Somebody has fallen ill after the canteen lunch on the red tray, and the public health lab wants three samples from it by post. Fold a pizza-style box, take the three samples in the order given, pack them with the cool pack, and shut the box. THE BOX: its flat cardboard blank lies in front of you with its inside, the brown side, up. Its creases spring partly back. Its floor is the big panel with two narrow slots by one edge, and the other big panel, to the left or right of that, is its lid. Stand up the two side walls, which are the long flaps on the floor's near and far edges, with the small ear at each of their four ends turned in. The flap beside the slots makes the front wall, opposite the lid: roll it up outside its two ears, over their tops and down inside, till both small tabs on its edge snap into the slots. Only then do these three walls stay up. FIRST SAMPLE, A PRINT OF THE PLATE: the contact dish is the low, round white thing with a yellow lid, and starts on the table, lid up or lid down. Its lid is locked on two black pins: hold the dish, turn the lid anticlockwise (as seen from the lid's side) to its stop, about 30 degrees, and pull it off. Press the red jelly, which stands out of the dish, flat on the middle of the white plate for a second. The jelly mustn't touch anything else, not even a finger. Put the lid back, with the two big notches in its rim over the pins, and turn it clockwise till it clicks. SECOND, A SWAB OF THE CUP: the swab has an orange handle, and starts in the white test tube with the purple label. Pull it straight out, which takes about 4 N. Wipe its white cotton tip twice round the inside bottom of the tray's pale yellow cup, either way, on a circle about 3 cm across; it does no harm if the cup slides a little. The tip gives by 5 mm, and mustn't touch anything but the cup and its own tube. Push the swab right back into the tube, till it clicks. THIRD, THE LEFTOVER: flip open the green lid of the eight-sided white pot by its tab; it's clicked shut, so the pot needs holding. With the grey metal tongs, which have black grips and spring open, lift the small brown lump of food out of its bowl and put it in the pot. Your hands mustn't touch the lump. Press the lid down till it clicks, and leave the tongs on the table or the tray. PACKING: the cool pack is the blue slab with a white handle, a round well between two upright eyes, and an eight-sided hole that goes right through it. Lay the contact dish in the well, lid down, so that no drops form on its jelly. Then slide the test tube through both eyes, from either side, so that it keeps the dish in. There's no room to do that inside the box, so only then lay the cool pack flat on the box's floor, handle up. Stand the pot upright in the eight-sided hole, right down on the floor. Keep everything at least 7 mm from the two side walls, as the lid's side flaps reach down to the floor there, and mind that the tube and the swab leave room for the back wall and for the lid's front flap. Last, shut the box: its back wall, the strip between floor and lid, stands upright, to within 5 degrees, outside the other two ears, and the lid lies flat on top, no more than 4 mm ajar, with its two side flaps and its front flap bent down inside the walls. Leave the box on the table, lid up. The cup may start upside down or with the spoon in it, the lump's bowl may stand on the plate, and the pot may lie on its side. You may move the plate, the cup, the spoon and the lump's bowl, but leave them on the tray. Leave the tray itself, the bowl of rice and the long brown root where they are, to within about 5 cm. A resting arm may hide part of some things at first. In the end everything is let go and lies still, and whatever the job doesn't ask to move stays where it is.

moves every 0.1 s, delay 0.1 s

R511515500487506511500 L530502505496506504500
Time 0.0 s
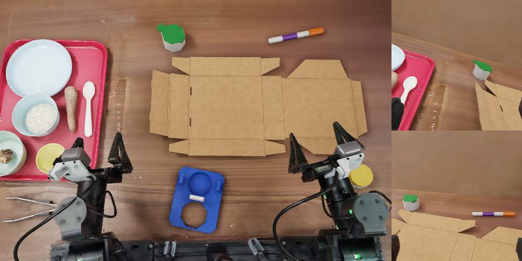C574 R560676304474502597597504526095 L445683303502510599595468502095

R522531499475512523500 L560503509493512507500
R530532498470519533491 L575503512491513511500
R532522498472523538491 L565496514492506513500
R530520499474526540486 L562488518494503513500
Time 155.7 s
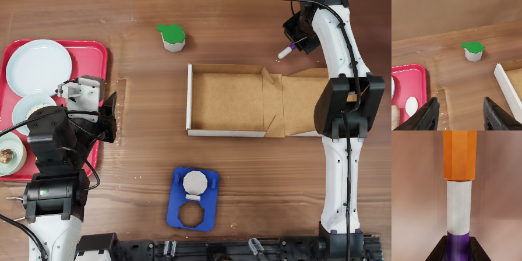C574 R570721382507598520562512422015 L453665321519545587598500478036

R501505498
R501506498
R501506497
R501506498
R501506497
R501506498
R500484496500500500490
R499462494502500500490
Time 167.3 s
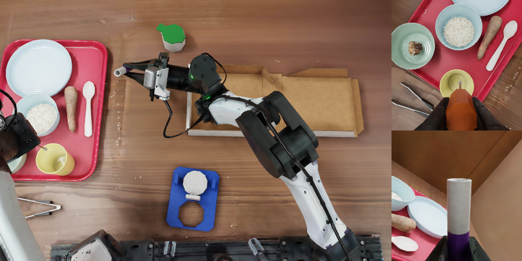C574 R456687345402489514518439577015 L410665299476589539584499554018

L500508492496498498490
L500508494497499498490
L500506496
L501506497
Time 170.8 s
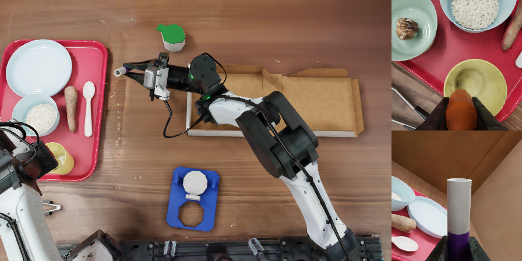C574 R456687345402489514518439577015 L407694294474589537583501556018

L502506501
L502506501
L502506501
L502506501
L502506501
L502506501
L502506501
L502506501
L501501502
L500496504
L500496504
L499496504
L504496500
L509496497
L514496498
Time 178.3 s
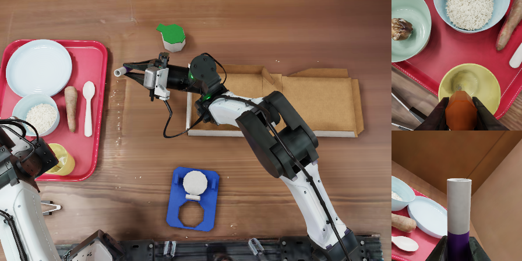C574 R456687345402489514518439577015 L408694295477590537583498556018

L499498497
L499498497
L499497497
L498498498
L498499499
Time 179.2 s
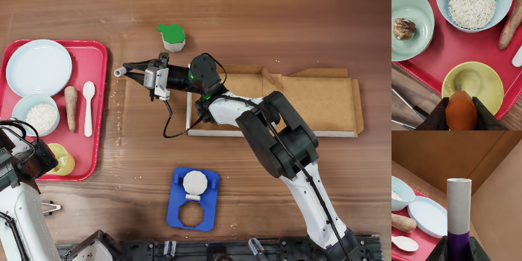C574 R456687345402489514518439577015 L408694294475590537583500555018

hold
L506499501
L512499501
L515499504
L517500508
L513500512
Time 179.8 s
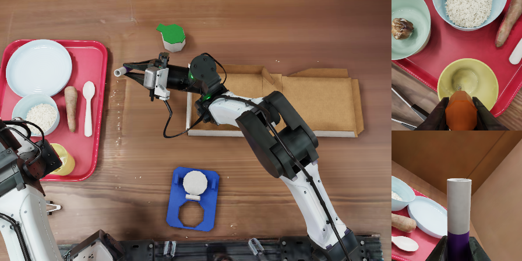C574 R456687345402489514518439577015 L410693295474589537584502554018

L510500514501497498490
L503501516501497498490
L498500519501497498490
L491497520502498499490
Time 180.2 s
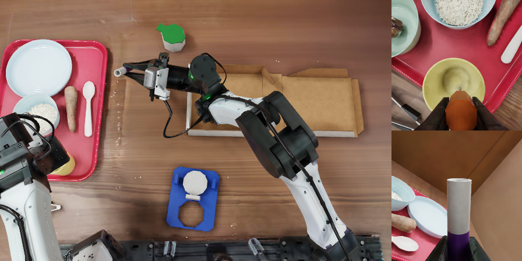C574 R456687345402489514518439577015 L413694297475590536584502554018

L488497520
L485497515
L483497510
L484497503
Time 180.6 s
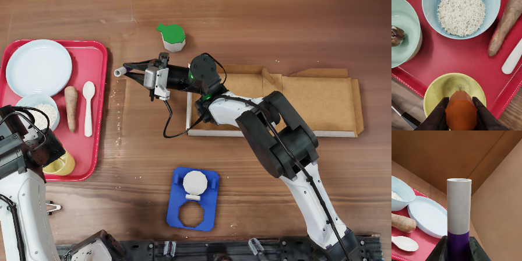C574 R456687345402489514518439577015 L410694300475590536583501556018

L486497499
L489497494
L492497490
L497498488499501503490
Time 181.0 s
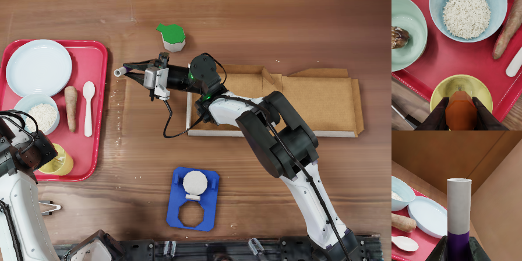C574 R456687345402489514518439577015 L406694299476590537582498557018

L506499487
L512500490
L515500494
L516500501
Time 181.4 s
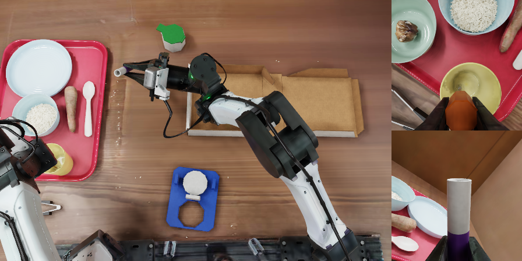C574 R456687345402489514518439577015 L407693294474589537583501556018

L518500505
L515500510
L512500513501498498490
L506500516501497498490
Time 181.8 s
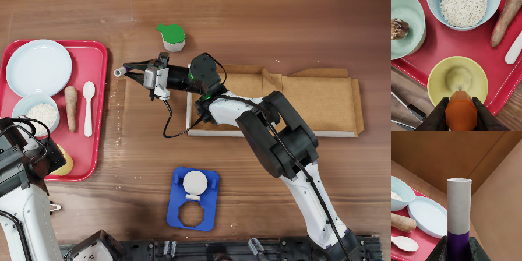C574 R456687345402489514518439577015 L412693296474589537584502554018

L500500519501497498490
L493498520501498499490
L489496521
L486497516
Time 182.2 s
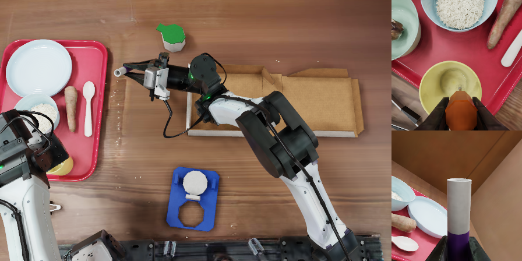C574 R456687345402489514518439577015 L412694299475590535584502555018

L484497513
L484497506
L484497501
L488497496
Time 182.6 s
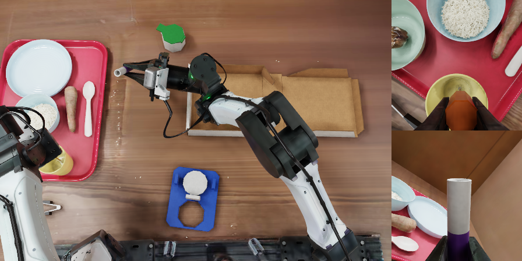C574 R456687345402489514518439577015 L408694300475590536582500557018

L491497493
L496497489
L502498487
L510499489
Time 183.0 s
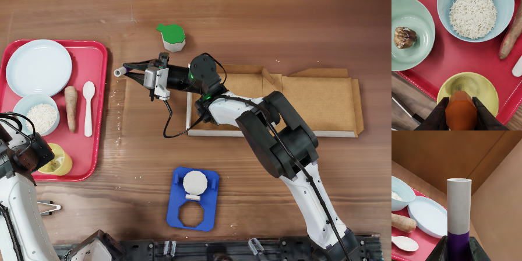C574 R456687345402489514518439577015 L406693297475589537582500557018

L514500492
L516500498
L518500503
L516500509
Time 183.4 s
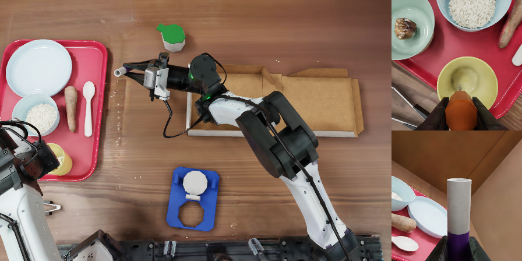C574 R456687345402489514518439577015 L409693294474589537584502555018

L514501512
L508500514501497498490
L504501514501497498490
L500500515501497499490
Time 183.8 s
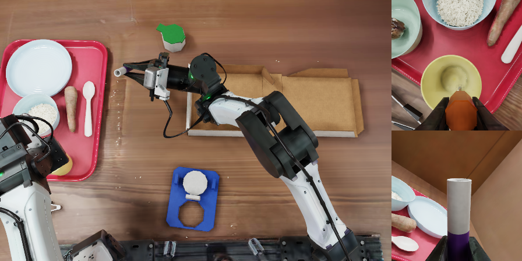C574 R456687345402489514518439577015 L413694296475590536584502554018

L500497514502498499490
L498496515503498499490
L496496516503499499490
L494496517
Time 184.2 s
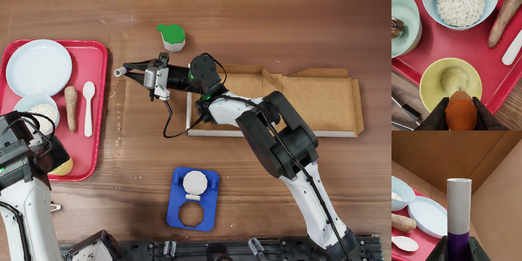C574 R456687345402489514518439577015 L413694297474590535583502555018

L494496517
L496496515
L498497512
L499497511
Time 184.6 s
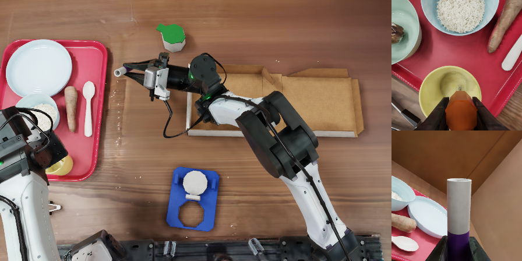C574 R456687345402489514518439577015 L412694299474590535583502555018

L499497511
L499497510
L499497510
L500497508
L500497508
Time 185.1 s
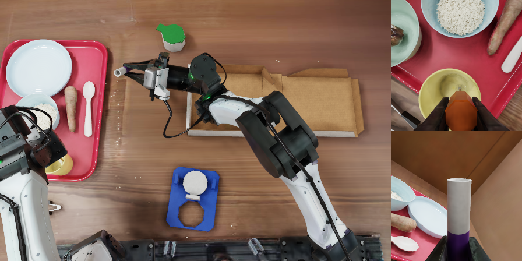C574 R456687345402489514518439577015 L411694300474590535583502555018

L500497506
L501497504
L501497503
L501497503
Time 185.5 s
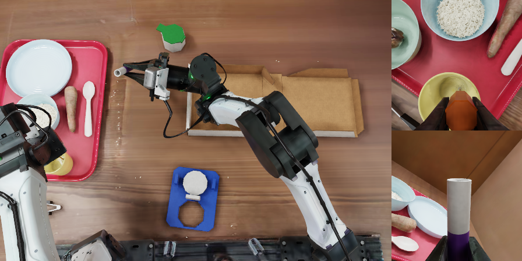C574 R456687345402489514518439577015 L411694301474590536583502556018

L501497503
L500497502
L500498501
hold
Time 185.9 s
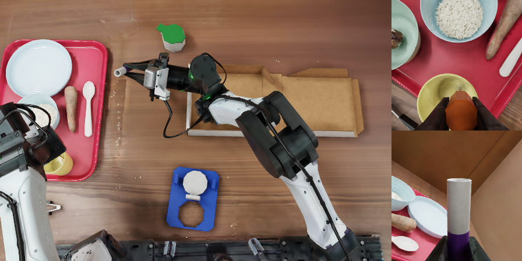C574 R456687345402489514518439577015 L411694302474590536583501556018

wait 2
L500495496502500501490
L501492492503500503490
L502488489505501504490
L502489485505501504490
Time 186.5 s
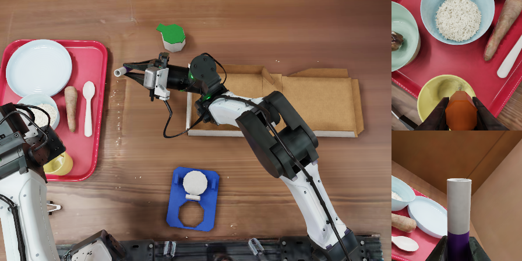C574 R456687345402489514518439577015 L411690302473587541583500556018

L501485485
L500481485
L498472489
L493460496
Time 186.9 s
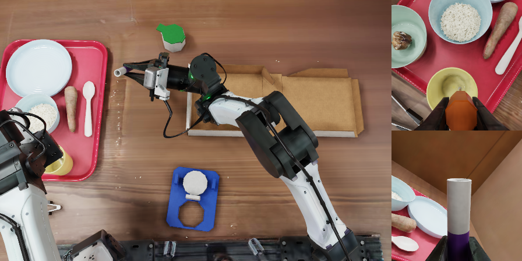C574 R456687345402489514518439577015 L411685298472587542583499556018

L497451498
L501445498
L510453503505507502490
L516466507510512503490
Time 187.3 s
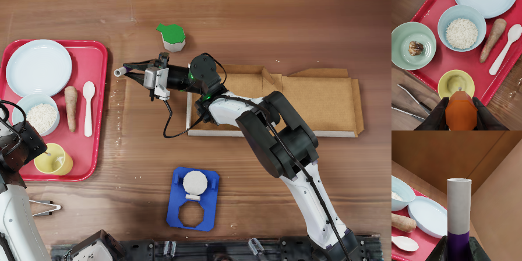C574 R456687345402489514518439577015 L410667298471585543583499556018

L528480507512517502490
L533481509514521503490
L536483510515522503490
L537492508513523503490
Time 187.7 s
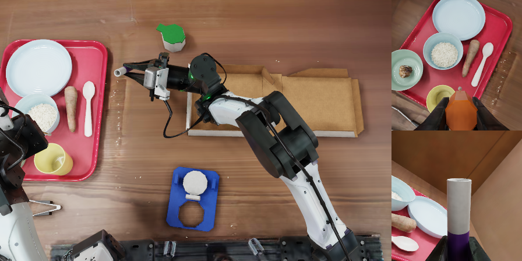C574 R456687345402489514518439577015 L417656302476575561590494543018

L537498507511523502490
L537498507511523502490
L538497508511523503490
L538497508511523503490
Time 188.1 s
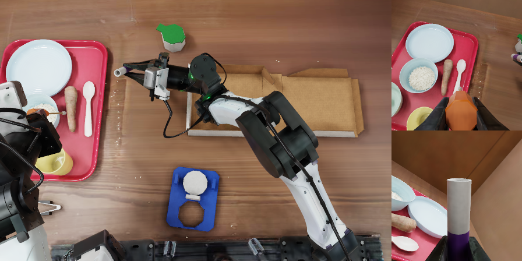C574 R456687345402489514518439577015 L427650306488562578597492522018

L537498507511523503490
L536499507511522504490
L536500506511522504490
L533503505509520504490
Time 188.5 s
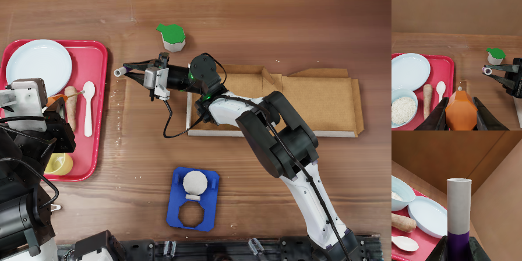C574 R456687345402489514518439577015 L438644310504547588600495499018

L526507503506516503490
L520513505503511502490
L515517506501508502490
L511520505500506502490
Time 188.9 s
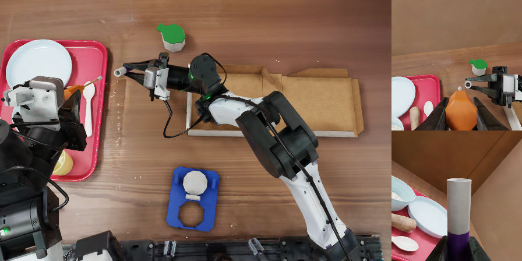C574 R456687345402489514518439577015 L445642313516537591599498484018

L508520504499504501490
L508520504499504501490
L508519504499504501490
L507520504498503501490
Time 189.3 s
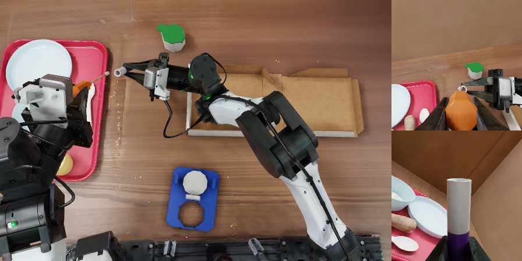C574 R456687345402489514518439577015 L447643315519534592598500480018

L507520504498503501490
L505518502497502501490
L502517500497501501490
L500516499497500501490
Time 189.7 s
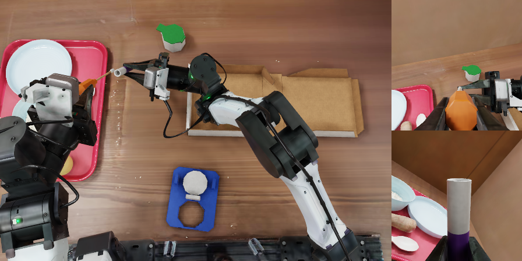C574 R456687345402489514518439577015 L449644316522533592597501477018

L500516499497500501490
L500516499497500501490
L500516499497500501490
L500512499
L500506499
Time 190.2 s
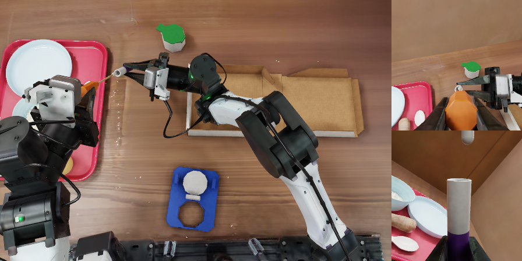C574 R456687345402489514518439577015 L449647316522535591597500477018

L499503500
L499502500
L499502500
hold
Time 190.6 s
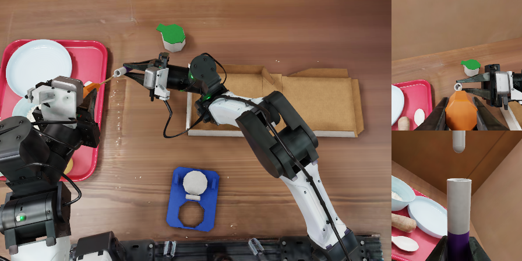C574 R456687345402489514518439577015 L450648316522535591597500476018

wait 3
L499502502
L499504505
L498505506
L498505507
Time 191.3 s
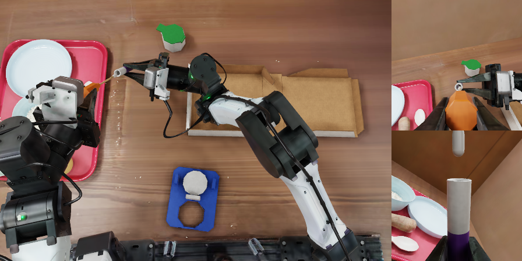C574 R456687345402489514518439577015 L449649316522535591597501476018

L499504505
L499503503
L499501502
L500502503
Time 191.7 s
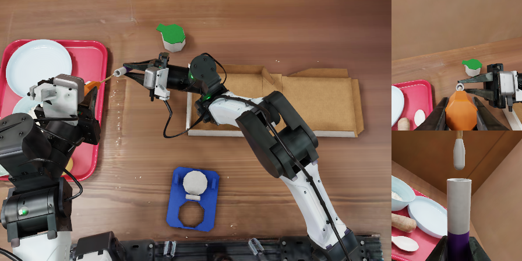C574 R456687345402489514518439577015 L449650318522535591597501476018

L500502503
L500504504
L500504504
L500504504
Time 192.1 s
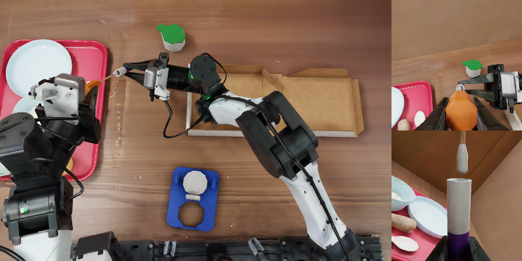C574 R456687345402489514518439577015 L449651318522535591597501476018

L500504504
L500504504
L501505504
L501505504
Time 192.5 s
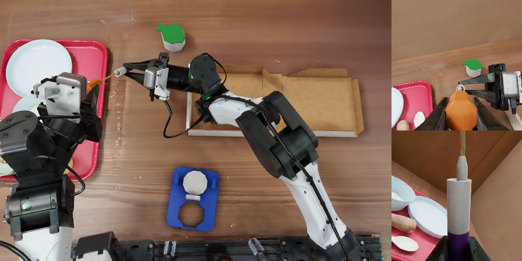C574 R456687345402489514518439577015 L449652319522535591597501476018

L500503503
L499502502
L499501501
L500499501
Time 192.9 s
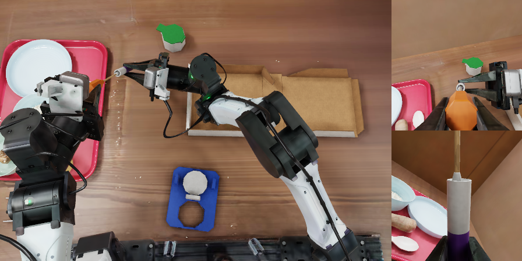C574 R456687345402489514518439577015 L450654320522536591597501476018

hold
L500504504
L500508507
L502518514
L503525519
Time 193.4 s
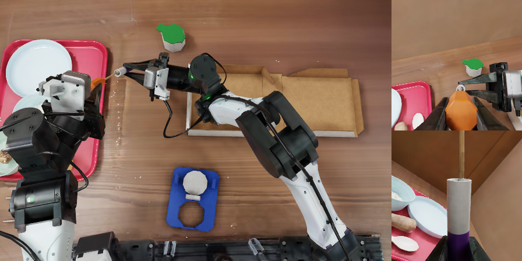C574 R456687345402489514518439577015 L450655322523535591597502475018

L504529521
L503530521
L503529521
L502527519498498499490
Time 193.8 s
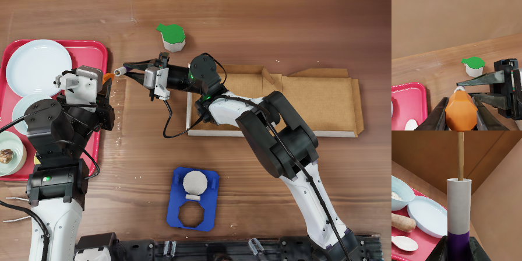C574 R456687345402489515518439577015 L452666330524535591597502474018

L501520514498498499490
L499515510499498499490
L499511508
L498513508
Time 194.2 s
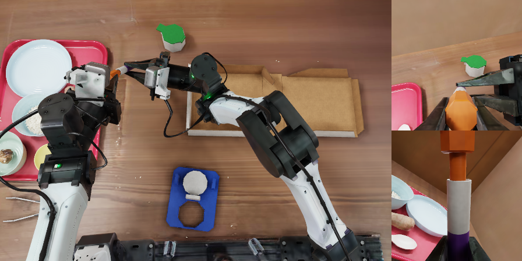C574 R457687347402489516519438576015 L454670334525534591596501474018

R498499498 L497516508498497500490
R497499495 L496518508497497501490
R496498493499497500490 L496518507497497501490
R495496492500496500490 L495518506496496501490
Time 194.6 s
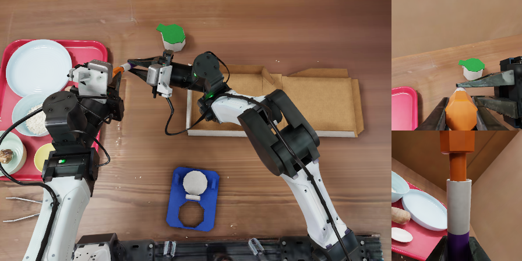C574 R458688349402490518520438576015 L455672336526533591596500473018

R494494490500496501490 L495519506496496502490
R495493492500497501490 L495516505497497502490
R498494496 L496513505498497501490
R498494496 L496512504498498501490
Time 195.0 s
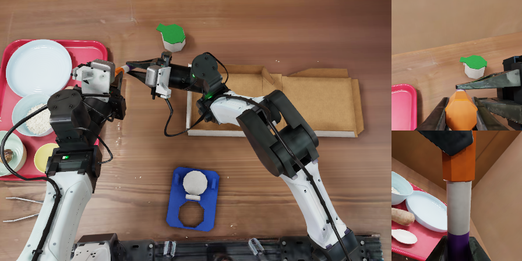C574 R457688347402491517519439577015 L455675338525534591597500474018

R498493495501497501490 L495511503498497501490
R497494493501497501490 L495511502497497502490
R497494493501497501490 L494511502497497502490
R497494493501497501490 L494511502497497502490
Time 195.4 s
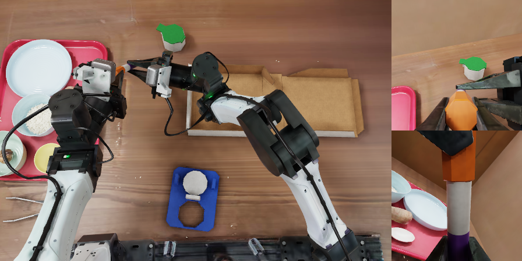C574 R457688348402491518520439577015 L455675338525533591596500474018

R497494493501497501490 L494511502497497502490
R497494493501497501490 L494511502497497502490
R497494493501497501490 L494511502497497502490
R497494494501497501490 L494511502497497502490
R497494494501497501490 L494511502497497502490
R497495494501497501490 L494511502497497502490
R497494493501497501490 L494511502497497502490
R497494494501497501490 L493503495497497502490
R497494494501497501490 L491495489497497502490
R497494494501497501490 L491494490497497502490
R499495499 L495495495
R502496505502502500490 L496497500500499501520
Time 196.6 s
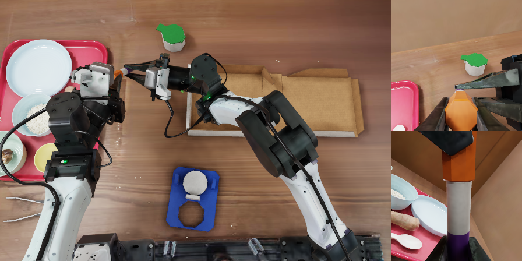C574 R456688345401490513516440579015 L454674336523536591597500475018

R502496506502503500490 L496497501500499501520
R502496506502503500490 L497497501500500500516
R504496510502505500490 L497497501
R506496512502505500490 L497496501
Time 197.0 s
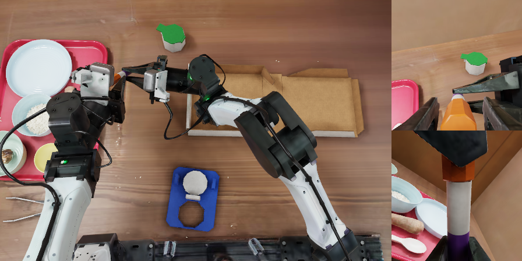C574 R455688343401490510514440579015 L454675335523536590597500475037

R506497510501504500490 L497495501
R505494513508504498490 L499495502493499501500
R505492515515504496490 L500495502486499502500
R506486517523503496490 L500490505485499503500
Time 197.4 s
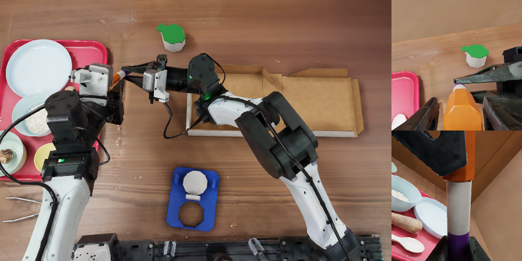C574 R455687344401492511513437576015 L453677334522544587597498476037

R507482517527502496490 L499489507485499504500
R507481515529501496490 L501492506483500505500
R506482511529500495490 L502493507483500506500
R505482509529500494490 L502492507484500507500
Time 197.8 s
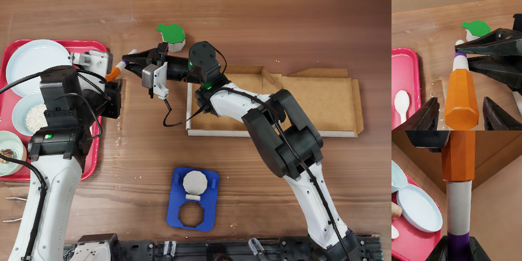C574 R456683349401494512512420559015 L453676334520565574597495478037

R505481508530499494490 L501494507483500507500
R505479507531499495490 L500495507483500507500
R505479506531499495490 L500495507483501507500
R505481504529499496490 L501496507484501507500
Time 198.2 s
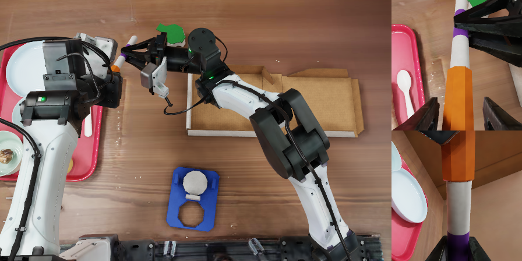C574 R456679351401499511505407536015 L453675334516582555598495479037

R504483503526499496490 L501496507487502507500
R504485503522499497490 L501497507490502506500
R504489503516499498490 L501498506495501504500
R504490503514499498490 L502499505495501504500
